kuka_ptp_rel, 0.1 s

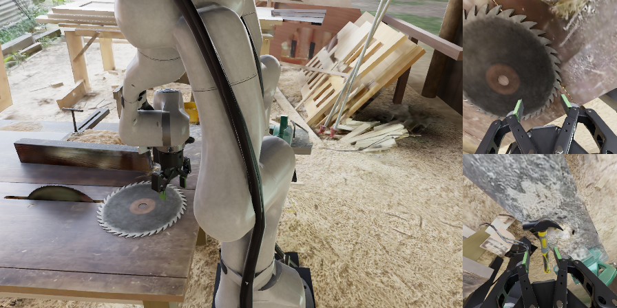R joints -24 18 -39 -151 18 156 -44, 127 -661 110, -13 10 -99, -56 -83 -1, 61. L joints -26 16 -27 -145 26 156 -44, 250 -67 134, 3 5 -100, -53 -85 -6, 88. Camera -6 819 823, 6 -86 -51, -100 -8 0

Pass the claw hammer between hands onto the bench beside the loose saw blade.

R: PTP_REL {A1 -1.43, A2 1.40, A3 1.85, A4 0.49, A5 1.43, A6 1.02, A7 -1.39}
R: GRIP(60.5)
L: PTP_REL {A1 -0.51, A2 1.23, A3 0.71, A4 1.92, A5 -0.12, A6 -0.62, A7 -1.47}
